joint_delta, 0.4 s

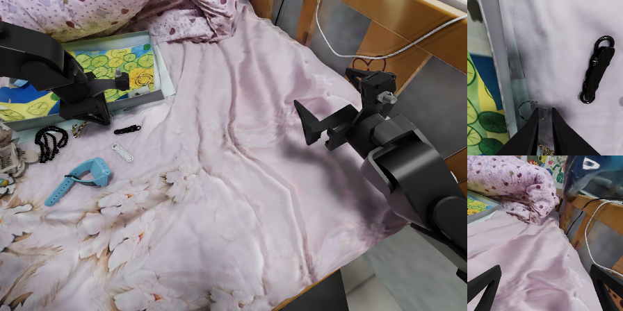R joints -6 39 36 -131 -9 -18 29, 492 -131 140, 91 42 -5, 41 -85 33, 99. L joints 88 -58 -113 89 66 -35 -52, 533 334 11, 7 -5 -100, -95 -31 -5, 14. Torso joints 220. Base. Camera 218 27 401, 48 0 -87, 0 -100 0

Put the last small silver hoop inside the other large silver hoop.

L495502499500496508503501 B500500501
